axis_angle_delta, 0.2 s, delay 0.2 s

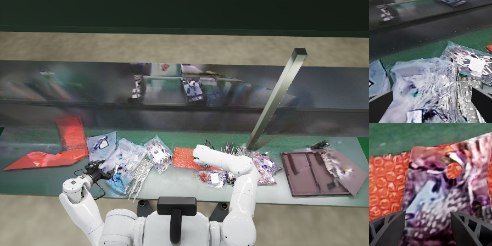R 503 -120 20, 31 -8 -95, -23 -97 1, 42. L 360 418 241, 76 -29 -58, -37 -93 -2, 90. Camera -86 -34 1387, 54 3 -84, 4 -100 -1

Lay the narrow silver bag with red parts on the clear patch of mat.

right position: 0.2 0.0 0.4; rotation: 0.12 -0.50 -0.86 0.4; gripper: 3.9
